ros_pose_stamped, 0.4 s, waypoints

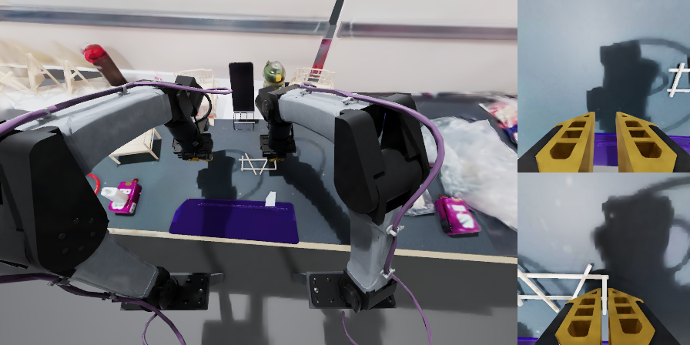R 377 -58 28, 1 1 -100, 4 -100 -1, 3. L 349 169 80, 9 -1 -100, 1 -100 1, 18. Camera 50 -1 563, 46 0 -89, -1 -100 0
right_pose: {position: {x: 0.3768, y: -0.0581, z: 0.0282}, orientation: {x: -1.000, y: -0.018, z: -0.006, w: 0.003}}
right_gripper: {position: 0.0028}
left_pose: {position: {x: 0.3491, y: 0.1692, z: 0.0803}, orientation: {x: 0.999, y: 0.006, z: 0.044, w: 0.007}}
left_gripper: {position: 0.0176}

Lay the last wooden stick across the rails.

right_pose: {position: {x: 0.3808, y: -0.0522, z: 0.0362}, orientation: {x: -1.000, y: -0.002, z: -0.018, w: 0.008}}
right_gripper: {position: 0.0000}
left_pose: {position: {x: 0.3565, y: 0.1716, z: 0.0915}, orientation: {x: 0.997, y: -0.006, z: 0.078, w: 0.011}}
left_gripper: {position: 0.0175}
